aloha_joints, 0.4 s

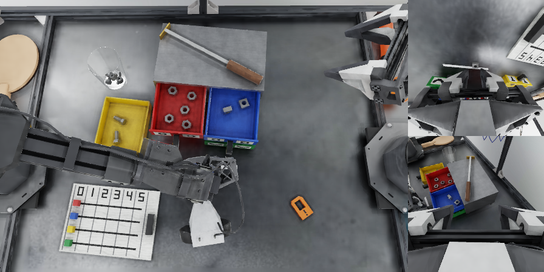R joints -29 -49 47 -3 40 2, 141 -220 265, 40 68 -62, 87 -50 1, 76. L joints -9 28 0 16 68 66, -12 21 29, 26 5 -96, -16 99 1, 31. Camera -127 -1 688, 29 1 -96, 0 -100 -1
[-0.148, 0.493, -0.003, 0.273, 1.182, 1.153, 0.39, -0.511, -0.857, 0.827, -0.047, 0.692, 0.035, 0.94]

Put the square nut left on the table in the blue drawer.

[-0.159, 0.515, 0.018, 0.281, 1.146, 1.138, 0.39, -0.511, -0.857, 0.827, -0.047, 0.692, 0.035, 0.94]
